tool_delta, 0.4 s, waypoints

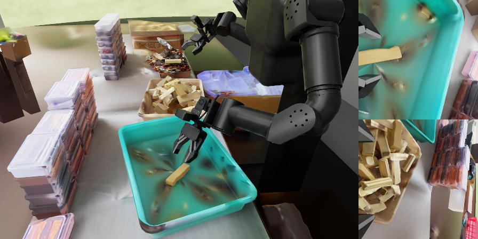R 38 407 1328, -70 58 -42, -50 2 86, 107. L 8 596 671, -47 78 -42, -66 0 75, 61. Camera 688, 0 54 84, 100 0 0

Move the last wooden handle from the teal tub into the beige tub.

L483501526503499496501
